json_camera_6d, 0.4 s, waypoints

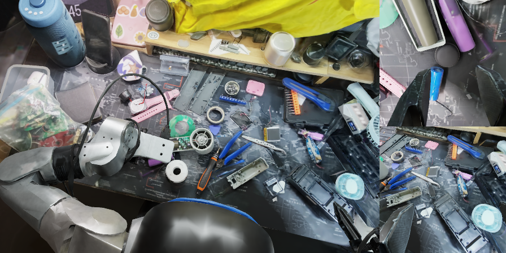R 311 138 516, -17 -62 76, 98 -14 11, 82. L -115 61 693, 12 28 95, -23 94 -25, 41. Camera 737, 0 -26 -96
{"right": {"position": [0.311, 0.138, 0.516], "rotation": [-0.045, -0.768, -0.638, 0.984, -0.145, 0.105], "gripper": 0.082}, "left": {"position": [-0.115, 0.061, 0.693], "rotation": [0.967, 0.186, -0.175, -0.226, 0.942, -0.248], "gripper": 0.041}}

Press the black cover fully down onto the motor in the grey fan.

{"right": {"position": [0.311, 0.138, 0.516], "rotation": [-0.045, -0.768, -0.639, 0.984, -0.145, 0.105], "gripper": 0.082}, "left": {"position": [-0.114, 0.061, 0.709], "rotation": [0.943, 0.154, -0.295, -0.234, 0.938, -0.256], "gripper": 0.041}}
